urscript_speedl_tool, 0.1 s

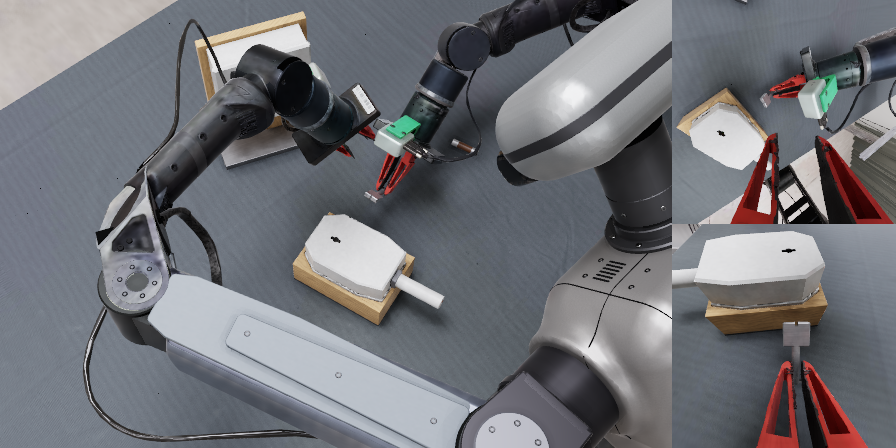R 74 1069 662, -48 64 -60, -79 0 62, 6. L 31 909 631, 43 87 26, 78 -50 39, 30. Camera 1132, 0 87 49, 100 0 0

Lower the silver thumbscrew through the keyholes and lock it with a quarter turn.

speedl(in_tool([0.002, 0.019, -0.010, -0.35, -0.05, 0.19]), a=5) # right
rq_move(255) # right
speedl(in_tool([0.000, 0.000, 0.000, 0.00, 0.00, 0.00]), a=5) # left
rq_move(179) # left
